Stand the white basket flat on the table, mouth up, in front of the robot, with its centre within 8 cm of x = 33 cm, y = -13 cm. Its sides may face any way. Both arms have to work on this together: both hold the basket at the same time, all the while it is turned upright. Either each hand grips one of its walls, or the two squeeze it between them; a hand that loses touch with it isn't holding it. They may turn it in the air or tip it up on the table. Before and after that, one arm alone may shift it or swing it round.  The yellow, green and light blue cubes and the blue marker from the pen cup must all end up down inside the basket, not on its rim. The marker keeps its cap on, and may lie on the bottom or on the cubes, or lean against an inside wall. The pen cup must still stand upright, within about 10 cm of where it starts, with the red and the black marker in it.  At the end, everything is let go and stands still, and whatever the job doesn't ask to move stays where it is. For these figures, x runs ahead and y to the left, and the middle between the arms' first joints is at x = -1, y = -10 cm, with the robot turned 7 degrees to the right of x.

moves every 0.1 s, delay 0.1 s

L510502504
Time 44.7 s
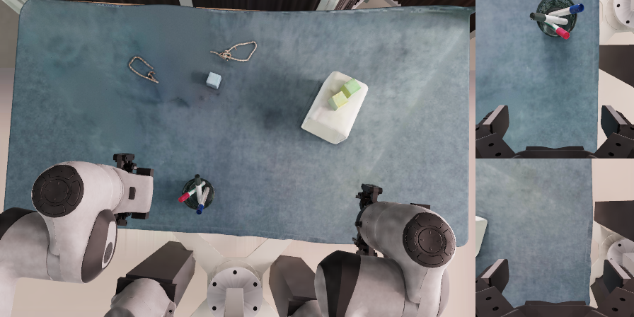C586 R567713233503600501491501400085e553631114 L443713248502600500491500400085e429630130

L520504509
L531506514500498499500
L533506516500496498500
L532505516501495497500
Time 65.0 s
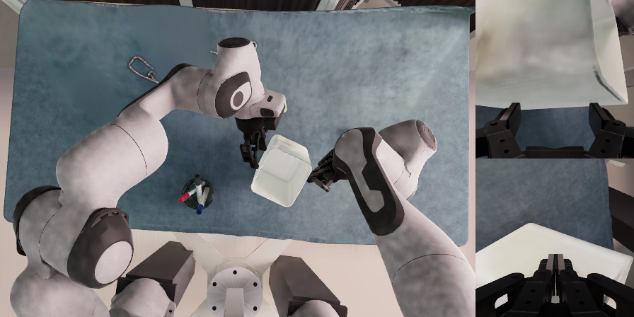C586 R546757255445580477463452420001e565628180 L514759268518570431468438429064e435655231

R468501485501500501499 L493500475484499505500
R476500493 L501500483489499502500
R480500496 L505500486491498501500
R480500496500500502499 L505499485492498502500
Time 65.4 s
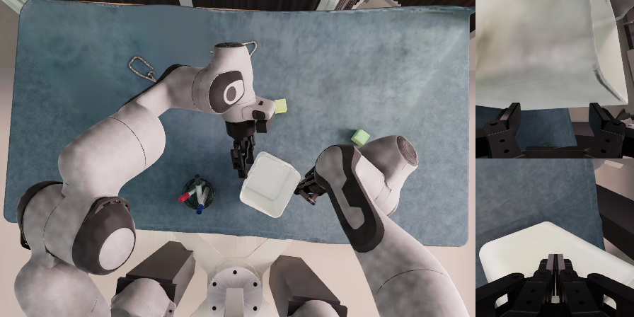C586 R539759248446581476464453420001e561626176 L507760260513558419473424441064e435659234

R477500494 L502500484491499502500
R480500497 L504500487492499501500
R484498501 L509498491495499500500
R486498502 L510498491496499500500
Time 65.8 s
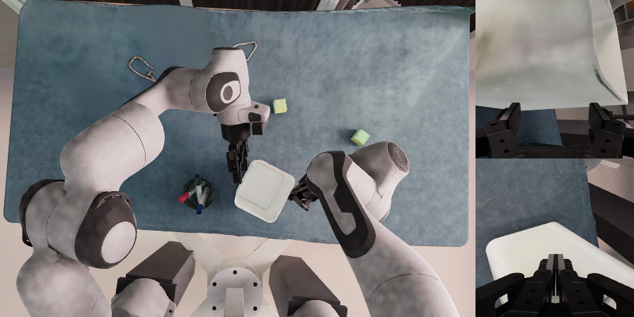C586 R535760244446581475464452420001e560625174 L503761256510550414477417449064e434662236

R485498502 L509498491496498500500
R483499500 L508499490495498500500
R484499500 L508500490495498500500
R484499500501500501499 L508499490495499500500
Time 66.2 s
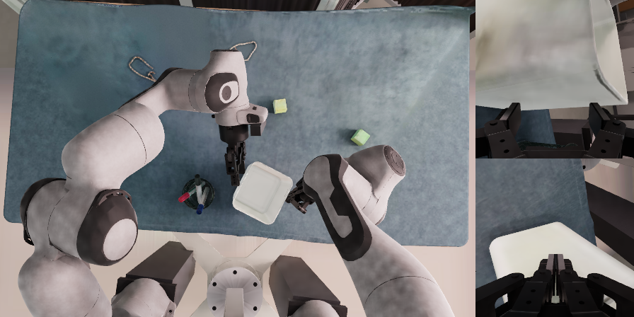C586 R534761242447581475464452420001e559625174 L501762255509547412479414453064e434663236

R486497503 L510498492496499499500
R488496505 L512498494498499498500
R489497506 L514497496
R489497505 L514497496
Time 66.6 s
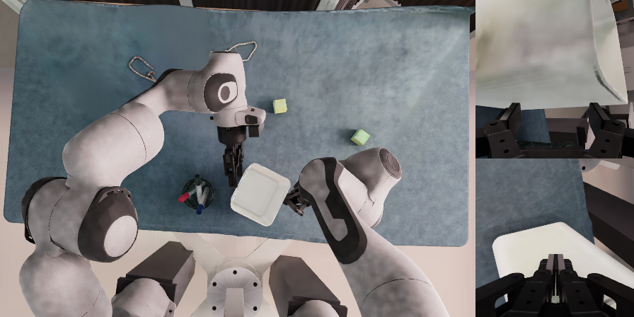C586 R533761241447581475465453419001e559625173 L500762253508544411480413455063e434664237

R489497505 L514497495
R489497505 L514497495
R489497505 L514497495
R489497505 L514497495
R489497505 L514497495
R489496506 L513499495498498499500
R489495506 L513502495497498499500
R490498506 L512505496
R491501505 L512507497
R494503503 L508506500501499499500
R496503501500501501499 L504505502
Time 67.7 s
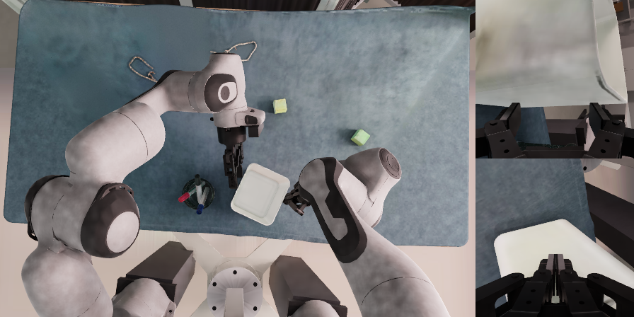C586 R533762241447581476464453419001e559625173 L500764253508542409480412457063e434666238

R506500497 L495502506
R516497492 L486500510
R527495501502498499499 L483498520503496503500
R530493513503495498499 L487497526505493505500
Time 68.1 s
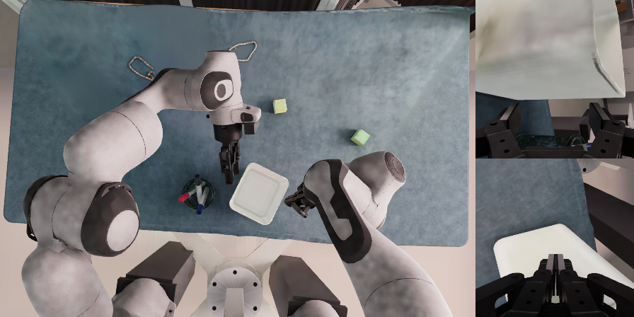C586 R537762239447582476464453419001e560625173 L497766256510543410482412455063e434666238

R526494526503494496499 L494497528508490507500
R524497528503493496499 L496498526509488508500
R523499529504493495540 L497500526510486508494
R522499529505493495540 L497500525509486508494
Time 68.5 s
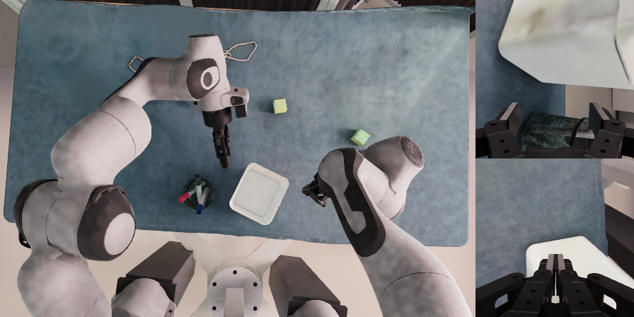C586 R548760249454586476469460414002e562626176 L493765269517555418500417444062e432663236

R520498531505493495540 L498501526509487508500
R518499532505492495540 L498501527509487508500
R513500535504492495536 L498500527510487508500
R510501536504493495527 L497500526510487508500
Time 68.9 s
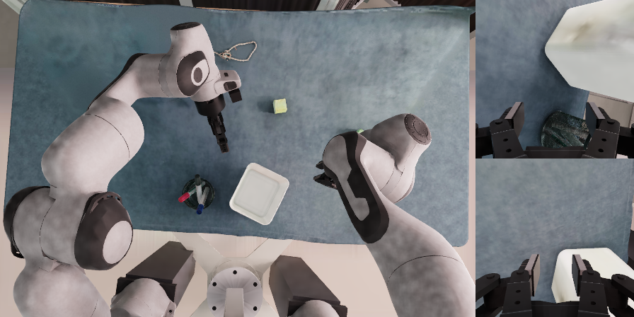C586 R556759261463591479476469408035e564628182 L491766280523568431522427435057e432658233

R506501536504493495518 L497501526509487509500
R504500537505493495509 L498501526509487509500
R498501536505493495500 L498501527510487508500
R495502536505493495500 L497501527510487508500
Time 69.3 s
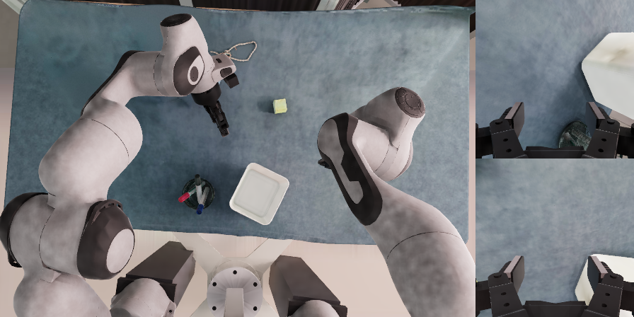C586 R558759276472594482484477404058e566632189 L489766292525580446544441433057e434654231

R490504535504493495500 L496501527510487509500
R488504535504494495500 L496502527509488509500
R484505533504494495500 L497501527510488509500
R482506531505493495500 L496501528510487509500
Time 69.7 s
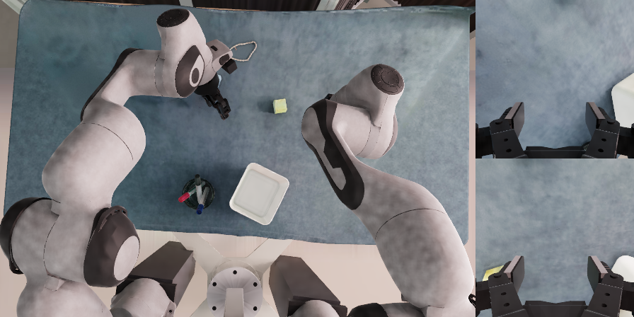C586 R553760289481597486493484402058e565636196 L487766304523590463564457436057e436652229

R478508527505493495500 L495501528510487509500
R476508526505493495500 L496502527509487509500
R475509523505493495500 L496502528509487509500
R476509522504494495500 L496503527509488509500
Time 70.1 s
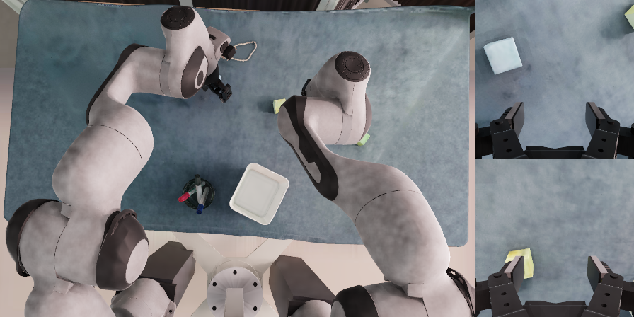C586 R544763300489599491503492400058e561641203 L485767316516597479580475446057e440651228

R486507514503497497500 L498502516506493506500
R489507512502497497500 L499503513505495504500
R491506511503496497500 L498503514505493504500
R486508512503496497500 L497504516505493505500
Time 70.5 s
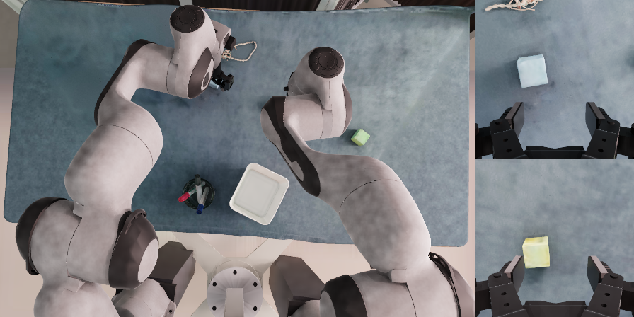C586 R537766305495600495509496400058e558644206 L484768324509599490588488454057e443652228

R488507510502498498500 L500504511503495504500
R497504506 L500502507502498502500
R499504505501499499500 L499503504502498502500
R498507503501498499500 L499505503502497502500
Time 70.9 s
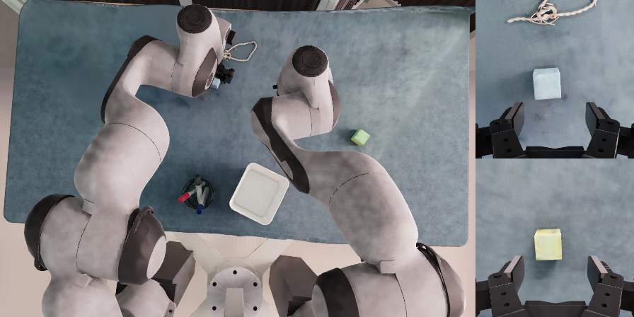C586 R533768308497600497512498401058e556646209 L483769328504600494591494459057e446654229

R496509504501498499500 L501506503503497502500
R498509504501499499500 L500506502503497502500
R499507504501499498500 L499505502503497502500
R498507504502498498500 L500505502502497502500
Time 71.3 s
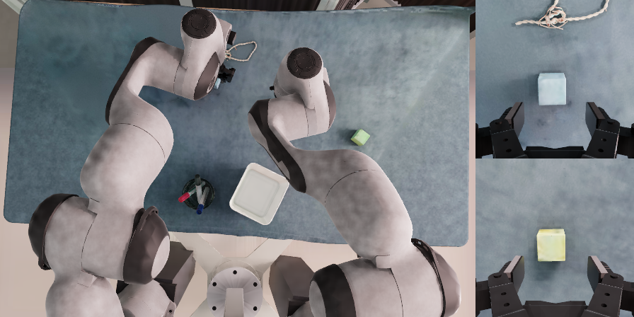C586 R532770309499600499515499401058e555648210 L483771329501600498593498463057e447655229

R498505503 L501503502
R500503502
hold
hold
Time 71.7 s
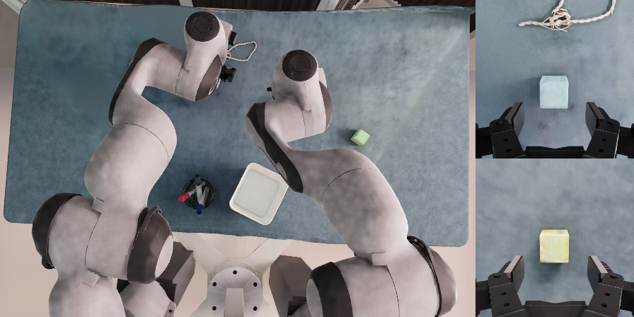C586 R531772310500600500516500401058e555649211 L483772329499600499594500465057e448655230

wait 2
R500515501
R500529501
R500537501
R500532502
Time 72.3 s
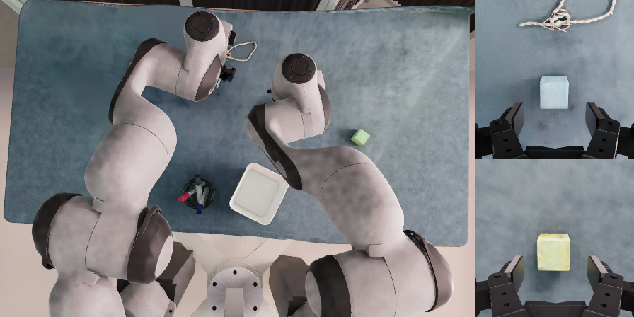C586 R531780310500600500516500401058e555651213 L483772330500600499594500465057e448655230

R500517502
R501510502
R501504501500500500460
R500502501500500500460
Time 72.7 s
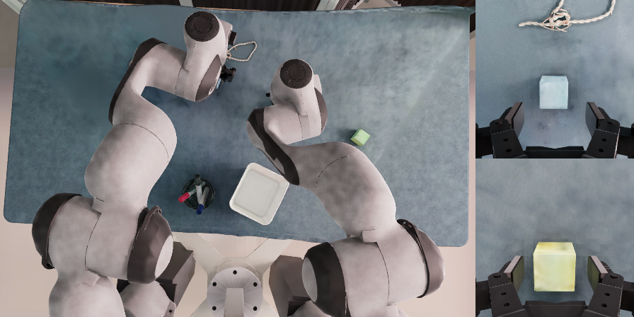C586 R532787310500600500516500401056e554656217 L483772329500600499594500465057e448655230

R499501500500500500460
R500501500500500500460
R500501500500500500464
R500501500500500500468
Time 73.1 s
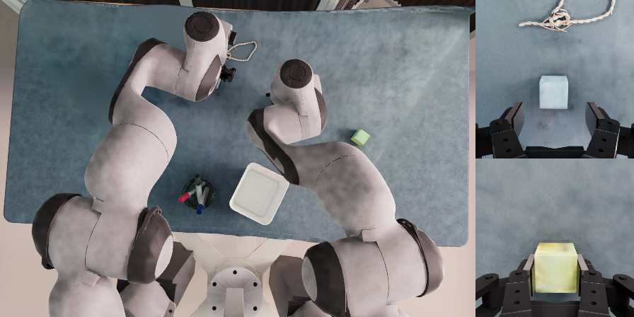C586 R532787310500600500516500401032e554656217 L483772329500600499594500465057e448655230

R499484497500500499468
R499468493500500498468
R497453479500499496490
R495452467500499495490
